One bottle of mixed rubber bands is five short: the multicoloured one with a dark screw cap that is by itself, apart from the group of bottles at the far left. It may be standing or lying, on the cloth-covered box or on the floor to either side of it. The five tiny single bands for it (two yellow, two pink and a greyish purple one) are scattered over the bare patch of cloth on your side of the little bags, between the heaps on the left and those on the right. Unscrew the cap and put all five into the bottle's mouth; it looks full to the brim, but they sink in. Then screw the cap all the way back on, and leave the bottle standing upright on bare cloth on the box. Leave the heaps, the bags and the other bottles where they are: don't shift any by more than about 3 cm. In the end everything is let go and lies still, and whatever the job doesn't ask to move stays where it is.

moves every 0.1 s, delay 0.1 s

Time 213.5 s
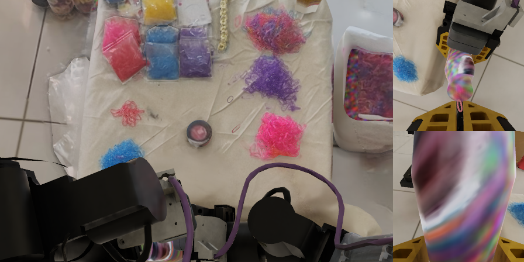C571 R488701275405532504501492600047 L483667272529595509530500404002

L503505500501500497499
L503502500501500497499
L502499500501500497499
hold
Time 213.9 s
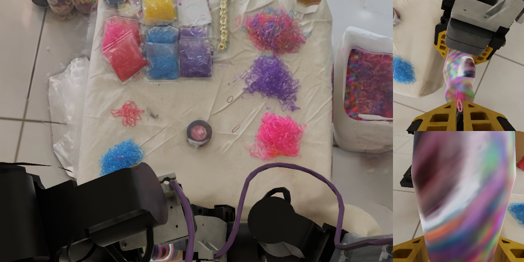C571 R488701275405532504501492600047 L483670272529595509529500404002

L501498500500500498514
L500498500500500498513
L500499500500500499510
hold
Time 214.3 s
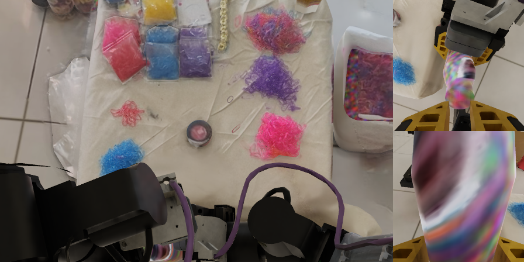C571 R488701275405532504501492600047 L483669272530595509529500404014

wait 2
L505497511500498499500
L509495521499497500500
L520491542499494502500
L531487558498493503500
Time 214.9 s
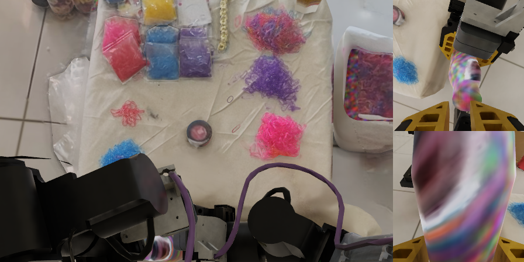C571 R488701275405532504501492600047 L484670276529595510533500406014

L538493564497493503505
L537502563496494503505
L536519556495495504505
L538529553496494503500
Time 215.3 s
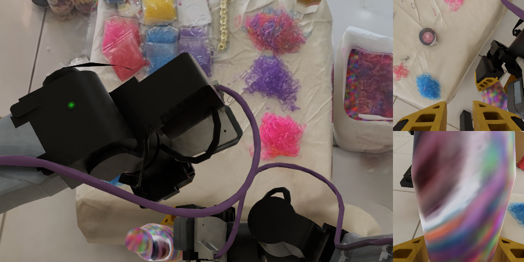C571 R488701275405532504501492600047 L495669297522597512545501411019

L539539550496493502500
L539544550497492502500
L539546551498491501505
L539548552498489501505
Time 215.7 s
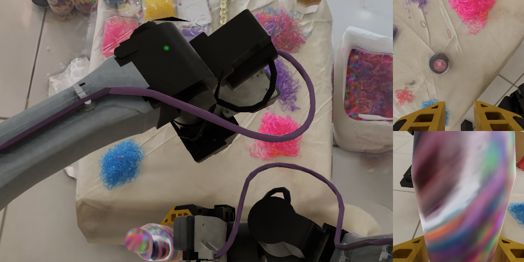C571 R488701275405532504501492600047 L507683311515598509551500414022

L530549540497490503500
L521550528496492505500
L508545513495494507500
L502539505494496507500
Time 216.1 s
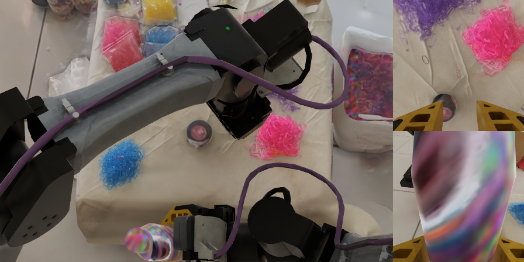C571 R488701275405532504501492600047 L517699321510599506558499418026

L500528502496497506500
L500520502497498504500
L501512503498499503500
L501509503
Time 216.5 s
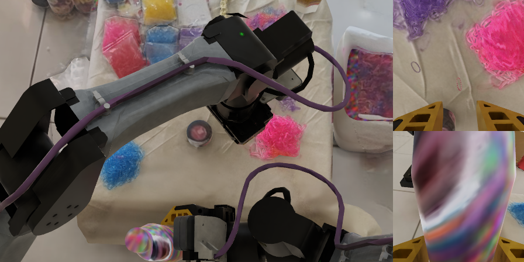C571 R488701275405532504501492600047 L516707321505600503560499420026

L501508503
L500508502
L500508503
L500508503
L500508503
L500508502
L500508502
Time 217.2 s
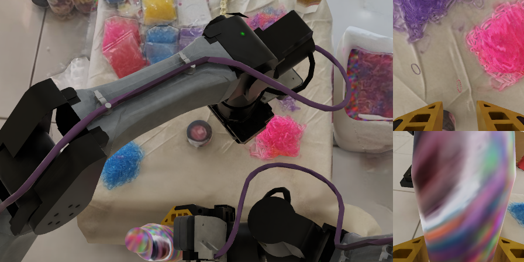C571 R488701275405532504501492600047 L517707322505600503560499420026

L499507501
L499505501
L499505501
L498504500
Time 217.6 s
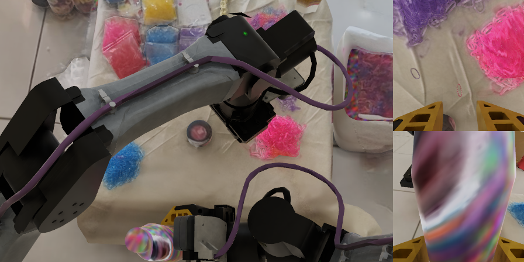C571 R488701275405532504501492600047 L517708322505600503560499420026

L498503500
L498503500
L498503500
L498503500
L498503500
L498503500
L497502499
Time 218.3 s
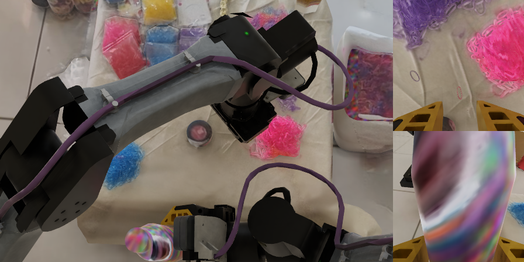C571 R488701275405532504501492600047 L518709322505600503560499420026

L497501499
L497500499
L497500499
L497500499
L497500498
L497501498
L497501498
L497501498
L497501498
L497501498
L497500498
L496508497498500503500
L496515496497500504500
L496518496496500505500
L496517496496500504500
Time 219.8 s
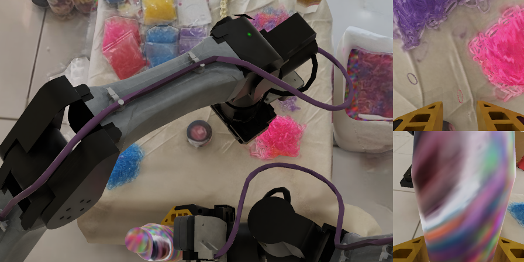C571 R488701275405532504501492600047 L517711322502600501560500420026

L497513496497500503500
L497510496498500503500
L497509497498500503500
L497508497498500502500
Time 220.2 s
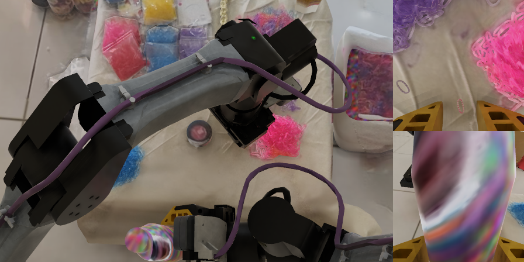C571 R488701275405532504501492600047 L517715322500600499560500420026

L497509497
L497509497
L497508497
L497508497
L497508497
L497509497
L497509497
L497508497
L497508497498500502475
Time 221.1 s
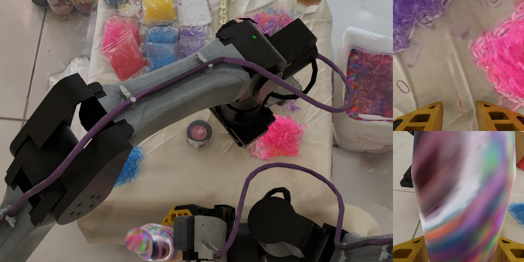C571 R488701275405532504501492600047 L517715322499600499560500420026

L497508497498500502475
L497508496498500502492
L498508496
L498508496
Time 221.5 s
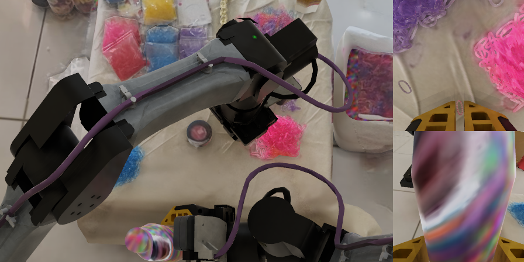C571 R488701275405532504501492600047 L517715322499600500560500420003

L498508496
L498494496499502499498
L499481497500503497498
L497460492502506495498
L494439488503509492498
L485420474505512489498
L478409462507514486498
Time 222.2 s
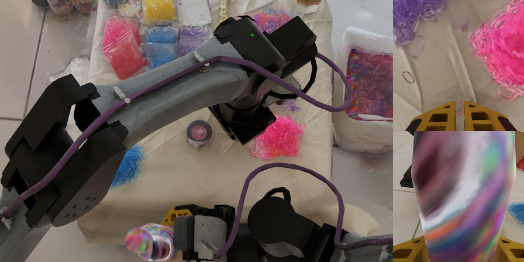C571 R488701275405532504501492600047 L515709321500600501558500418003

L471412450507515485498
L471421444506516486498
L472431440505517487498
L471435440504517487498
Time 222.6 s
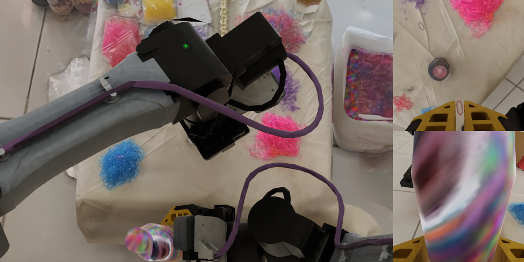C571 R488701275405532504501492600047 L506684309514599509549501413003

L468437440504517487498
L466437439504516487498
L461451433502513490498
L457466427500510494498
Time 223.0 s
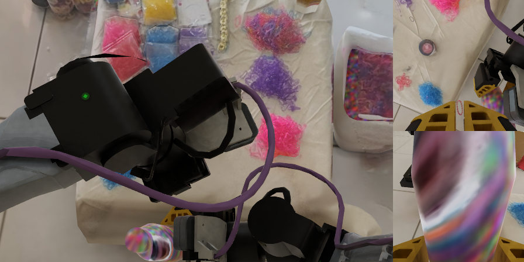C571 R488701275405532504501492600047 L497664294527596512537502407003

L460492437498506497498
L467509452
L478516474
L487512487500498498498
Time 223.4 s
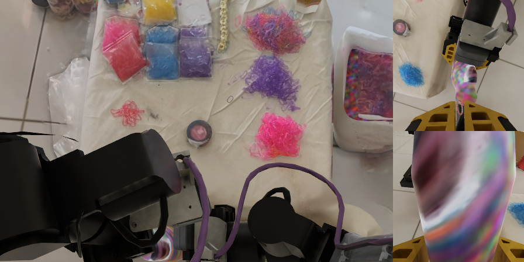C571 R488701275405532504501492600047 L485662275529596508528499404003

L495503495502498496498
L499496498503499494498
L501493498503500492498
L501493499503500492498
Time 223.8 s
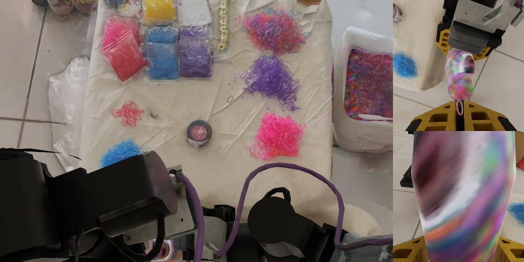C571 R488701275405532504501492600047 L483666273524597507530499405003

L501493499503501492498
L501493499503501492498
L502493499503501493498
L502493499503501493498
L502492499503501492498
L502492499503501492498
L502493499503501492498
L502493499503501492498
L502493499503501492498
L502492499503501492498
L502492499503501493498
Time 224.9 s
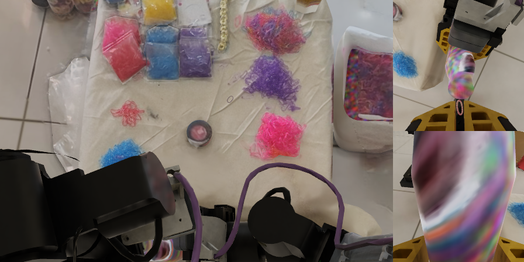C571 R488701275405532504501492600047 L482666273525597507530499405003

L502493499503501494498
L503495500502501495498
L503495500502500495498
L503495500502500495498
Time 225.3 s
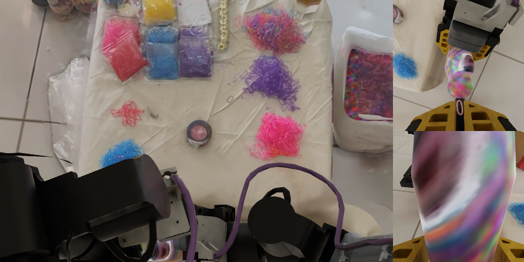C571 R488701275405532504501492600047 L482665272527596508530499405003

L502495500502500495498
L503495500502501495498
L503495500502501495498
L502495500502501495498
L502495500502501495498
L502495500502501495498
L502495500502501495498
L502495500502501495498
L502496500502501496498
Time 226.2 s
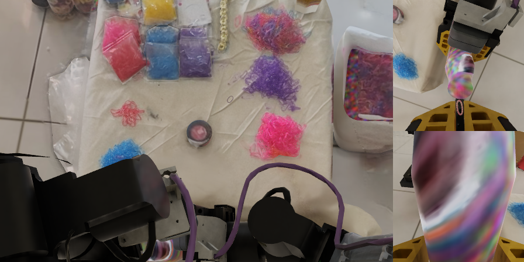C571 R488701275405532504501492600047 L483665273528596508530499405003

L502497500501501497498
hold
hold
hold
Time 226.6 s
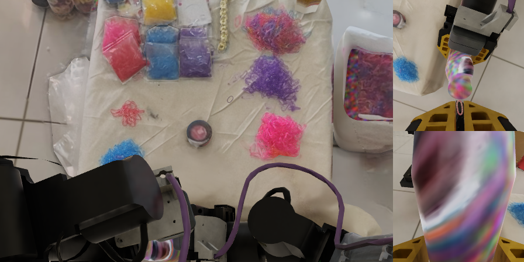C571 R488701275405532504501492600047 L483664273531595509530499405003

hold
L501506500
L501512500
L501514500
L502511500
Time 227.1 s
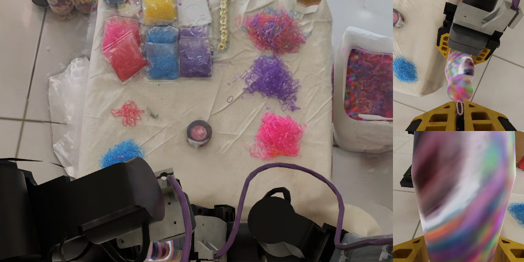C571 R488701275405532504501492600047 L482667272529595509530499405003

L503505500
L503502500
L502500500
hold
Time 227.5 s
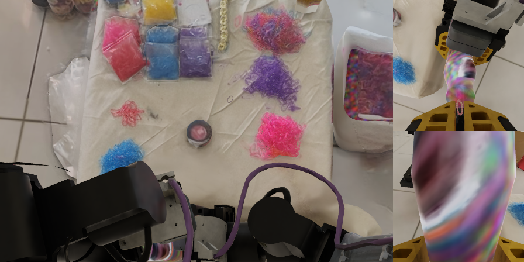C571 R488701275405532504501492600047 L483669273530595509530499405003

L501500500500500499514
L501500500500500500512
L500500499500500500509
hold
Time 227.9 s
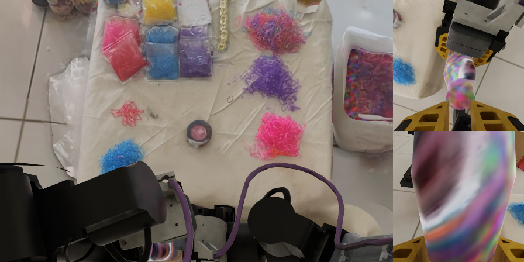C571 R488701275405532504501492600047 L483669273531595509530499405015

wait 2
L505496510500498500500
L510492521499496501500
L521492543498492503500
L530492562497490504500
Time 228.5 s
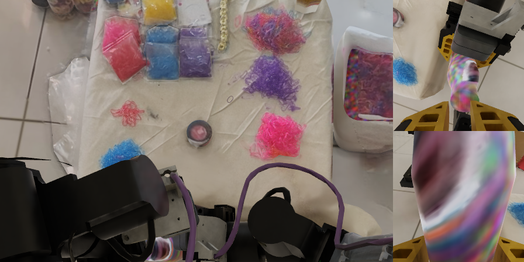C571 R488701275405532504501492600047 L485669276530595510533500406015

L533507567496489505505
L532519564496490504505
L532529561496491503505
L535532563496490501500
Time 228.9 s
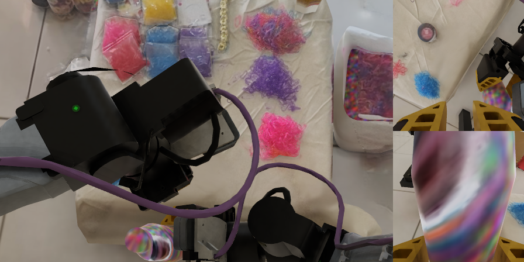C571 R488701275405532504501492600047 L494673297520597512547501412020

L537533566497490500500
L537534567497489500500
L536535566497488501500
L534537566497487502500
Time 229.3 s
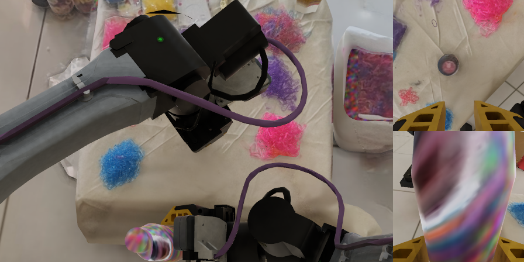C571 R488701275405532504501492600047 L505685316515598511556501417021

L525543555495487504505
L516549543493488506505
L503548523491491508500
L496545510491494509500
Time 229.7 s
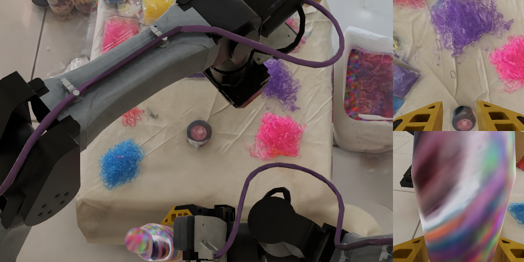C571 R488701275405532504501492600047 L517698333512599510564500423026

L490534501492496509500
L490525500493497507500
L490516500494497506500
L491511501495497505500
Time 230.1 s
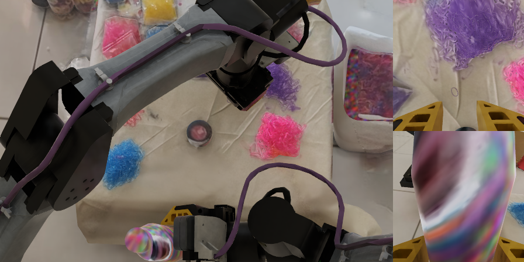C571 R488701275405532504501492600047 L517706334507600506565500424026

L491510500495497505500
L490510500495497505500
L489511499495497505500
L489512499495497505500
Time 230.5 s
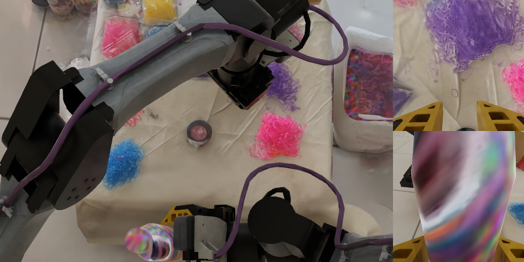C571 R488701275405532504501492600047 L517706335508600506565500424026

L489512499495497505500
L489512499495497505500
L489512499495497505500
L489512499495497505500
L491510500496497505500
L493506500497498503500
L497501499
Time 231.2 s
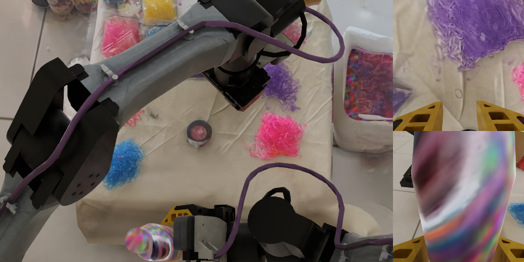C571 R488701275405532504501492600047 L515709335504600503567500426026

L499499499
hold
hold
hold
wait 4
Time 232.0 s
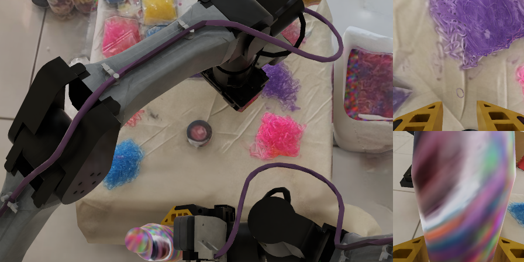C571 R488701275405532504501492600047 L515709334503600502567500426026

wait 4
L500506499499500501500
L499513498497500503500
L498517498497500503500
L497520497496500504500
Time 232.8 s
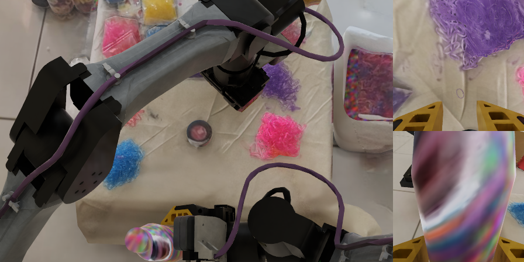C571 R488701275405532504501492600047 L515710335502600502567500426026

L496519495496500504500
L496518495497500504500
L497513497498500503500
L498509497
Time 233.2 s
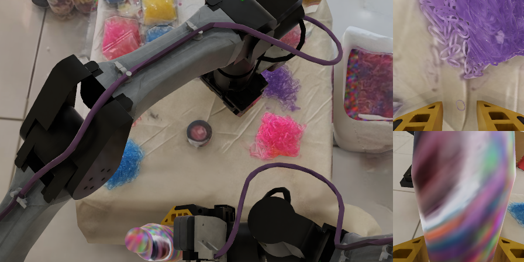C571 R488701275405532504501492600047 L514715334500600499568500426026

L498509497
L498509497
L498509497
L498509497
L498509497
L498508497
L498508498498501502475
L498508498498501502475
L498508497498501501492
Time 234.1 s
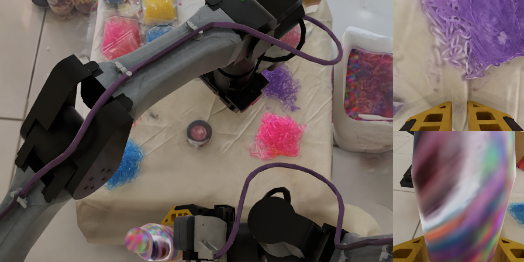C571 R488701275405532504501492600047 L514715334499600499568500426007

L498508497
L498508497
L498508497
L499495497500502499496
L500482498501503498496
L498463493502507496496
L496444489503510493496
L489427474505514490496
